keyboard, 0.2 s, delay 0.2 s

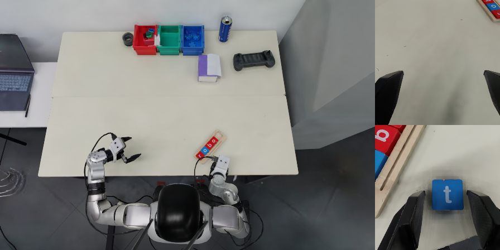R 144 1109 166, 19 77 61, 95 1 -31, 44. L -240 1026 231, 76 50 42, 52 -7 -85, 83. Camera 1127, -1 95 31, 100 1 0

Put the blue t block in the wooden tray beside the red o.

R> x1
